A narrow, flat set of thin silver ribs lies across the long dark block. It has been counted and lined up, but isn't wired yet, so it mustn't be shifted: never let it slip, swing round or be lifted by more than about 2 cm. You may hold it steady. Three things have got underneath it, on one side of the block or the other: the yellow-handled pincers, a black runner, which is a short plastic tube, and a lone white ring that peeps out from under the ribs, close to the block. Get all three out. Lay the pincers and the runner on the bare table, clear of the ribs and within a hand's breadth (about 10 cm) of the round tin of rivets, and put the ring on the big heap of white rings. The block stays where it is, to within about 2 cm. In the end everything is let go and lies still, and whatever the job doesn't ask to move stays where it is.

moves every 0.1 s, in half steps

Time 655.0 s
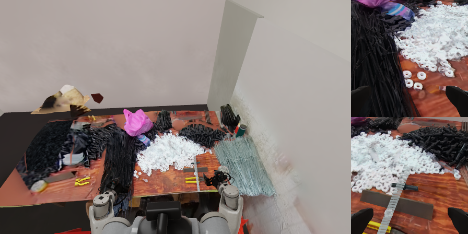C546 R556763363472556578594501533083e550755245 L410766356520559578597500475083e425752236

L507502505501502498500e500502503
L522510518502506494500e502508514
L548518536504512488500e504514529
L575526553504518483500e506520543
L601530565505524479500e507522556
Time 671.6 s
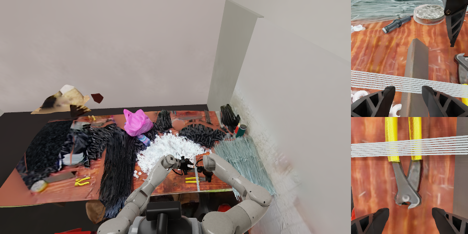C546 R557792367499600499498501600049e598707305 L534790389578561512512504401030e441743313

R491496499501492498500 L501504498
R494496501
R498494503 L500502497
R499494502
R499496502
R498496503
R499496502
R500496503
R500496503
R500496503
R500496503
R500496503
R500496503
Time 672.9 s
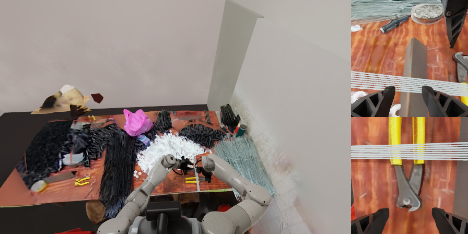C546 R556792367500600500495500600049e597708305 L534791388578561511510504401030e442742314

hold
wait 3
R494510498 L511506498
R490520498500496500500 L521512498
R487528498 L523514499
R490528498 L514512505
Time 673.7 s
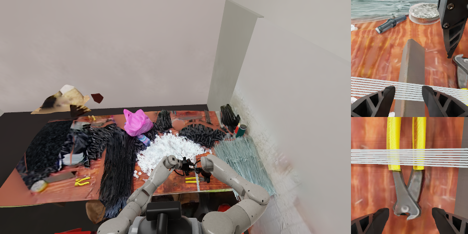C546 R554794367500600500493500600049e597709306 L537793387578561510510504401030e444742314

R492522497 L511508505
R495520497 L507506505
R497516498 L502504504
R500514497 L500504503
R498514499 L500504503
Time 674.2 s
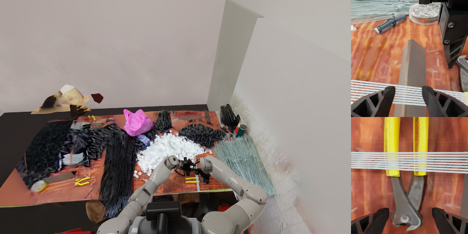C546 R554799367500600500493500600049e596710306 L539794388579561510510504401030e446741315

R497512498 L500504503
R497512498 L499506502
R500512497 L499508502
R500510497 L498508503
R500506497500500500460 L496506502
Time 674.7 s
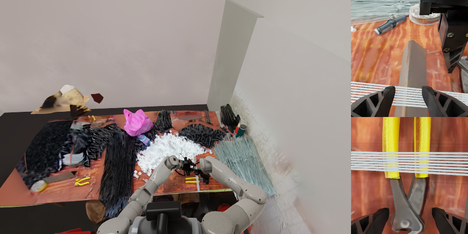C546 R553800367500600500493500600049e595711307 L539794388579561510510504401030e447741315

R498504499500500500460 L496506502
R498504499500500500464 L496506502
R498502499500500500465 L496506502
R498502499500500500465 L496506502
R498504499 L497506500
R498504499 L497506500
L497506500
L497506500
L497504500
L497504500
L497506500
L497506500
L497504500
L497504500
L497506500
L497506500
L497504500
R506502499 L497504500
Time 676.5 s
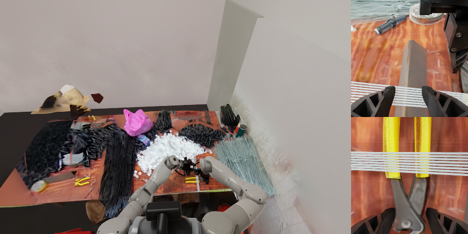C546 R553800367500600500493500600036e595711307 L539794388579561510510504401030e447741315

R512500501 L497506500
R528500502 L497504500
R540500501 L497504500
R552500502 L497506500
R557500503 L497504500
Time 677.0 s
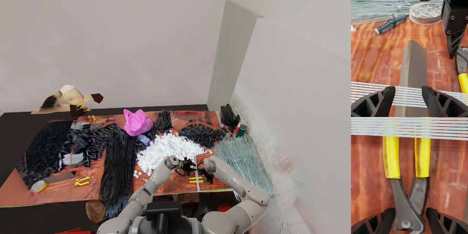C546 R562800368500600500492500600036e597709304 L539794388579561510510504401030e447741315

R560500505 L497504500
R563500505 L497504500
R560500505500498500490 L497504500
R557500506 L497506500
R542500513500486500490 L497506500
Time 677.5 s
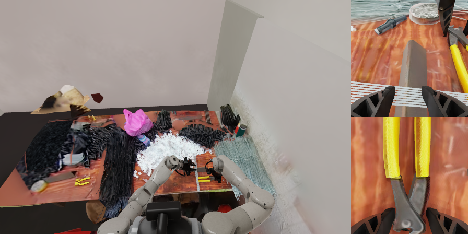C546 R575801369500600500491500600036e600707301 L539794388579561510510504401030e447741315

R532500517500474500490 L497504500
R514498525500468500490 L497504500
R500498532500466500490 L497504500
R489498534501464498490 L497504500
R487498532501462498490 L497504500
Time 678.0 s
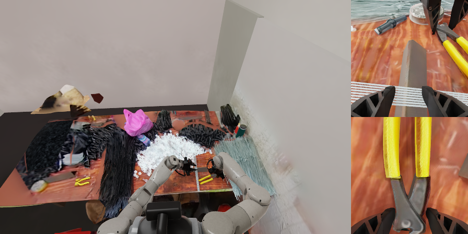C546 R578801375500600500461500592036e598708305 L539794388579561510510504401030e447741315

R487498530500462500490 L497504500
R488496531500464500490 L497504500
R488494531502462501490 L497504500
R490492532502462501490 L497502500
R494494530500464500490 L497500500
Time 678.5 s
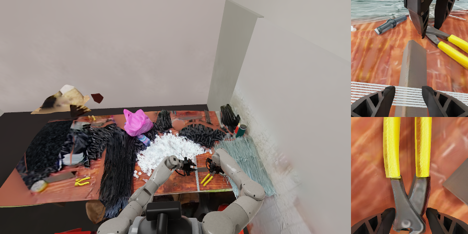C546 R575800382500600499431501572036e594709310 L539794388579561510510504401030e447741315

R494494530502464501490
R497496525502462501490 L497498500
R500496522500462500490
R498498520500462500490 L498494499
R498498520502464501490 L500492500
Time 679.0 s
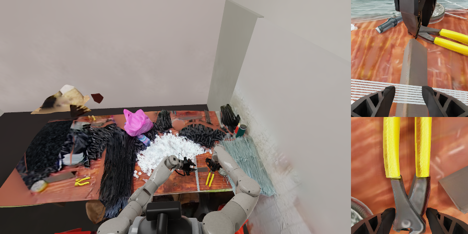C546 R575800388500600499408500540036e590709315 L538794388578562511510504401030e446741315

R500498514502464501490 L498484499
R500500510500464500490 L494478498
R500500507500470500490 L490474500
R498500506502478501490 L488476499
R501498506500484500490 L490478500
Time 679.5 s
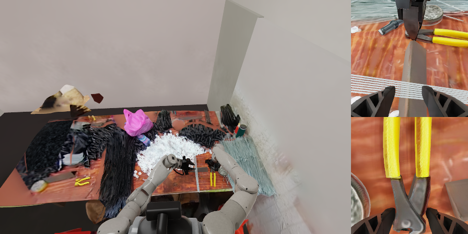C546 R574801390499600500401499514036e588706317 L535790388578562511510504401030e443742315

R503498502500488497490 L496484499
R505498503501494498490 L496486499
R499500502 L494488498
R499500502500498500490 L494488501
Re496482509 L496488499
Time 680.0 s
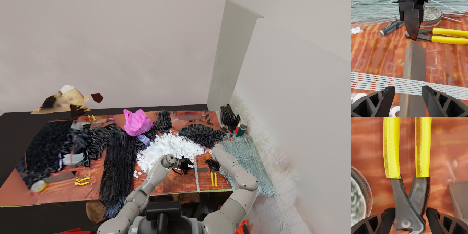C546 R575801390500600500400500509036e588703319 L534788388578562511510504401030e441743314

R500502500e495480511 L496488499
L496488499
L498490499
L502492501
L503494500
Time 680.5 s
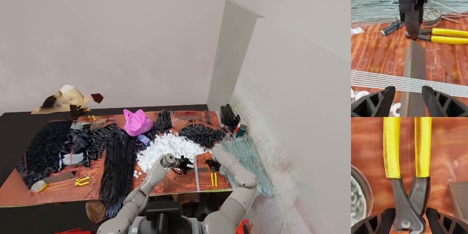C546 R575801390500600500400500509036e587701320 L532787388578562511510504401030e440743314

L503494500
L503494500
L503494500
L503494500
L502496501
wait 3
R499500502500498500514
R499500502500498500509
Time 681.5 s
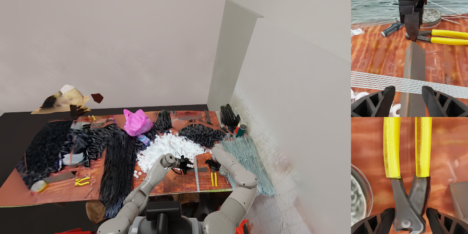C546 R575801391500600500400500508037e587701320 L532787388578562511510504401030e440743314

R500500500500500500507
hold
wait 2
R500480500
R500462500
R497442500502512501500
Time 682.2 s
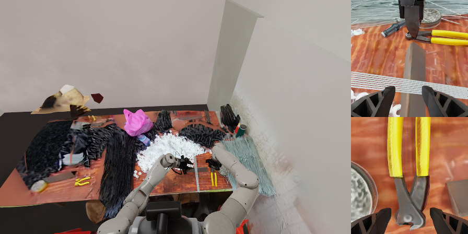C546 R575798390500600499400500509045e588699320 L532787388578561511510504401030e440743314

R497434498502526501500
R500458500500516500500
R498486503e500484503
hold
R500496503
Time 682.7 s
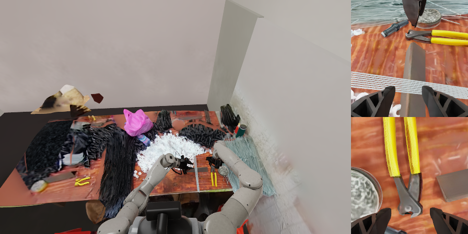C546 R575790389500600499402500520045e590694318 L532787388578561511510504401030e440743314

R500496503
hold
hold
hold
hold
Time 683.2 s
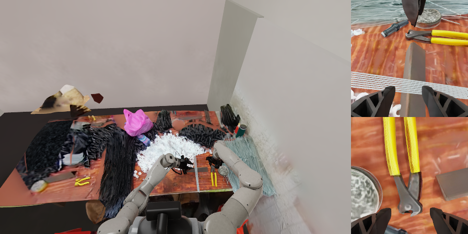C546 R575789390500600499402500520045e590694318 L532787388578561511510504401030e440743314

hold
hold
hold
hold
hold
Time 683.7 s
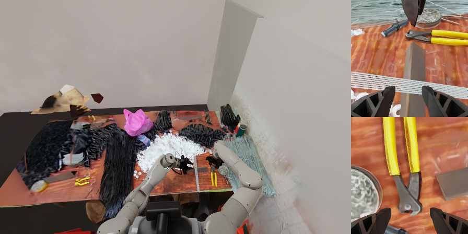C546 R575789390500600499402500520045e590694318 L532787388578561511510504401030e440743314

hold
hold
hold
hold
hold
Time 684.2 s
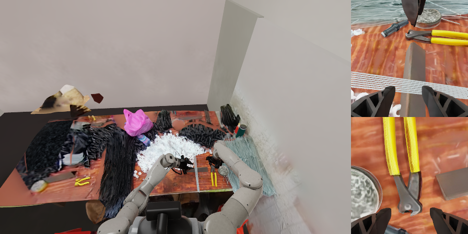C546 R575789390500600499402500520045e590694318 L532787388578561511510504401030e440743314

done
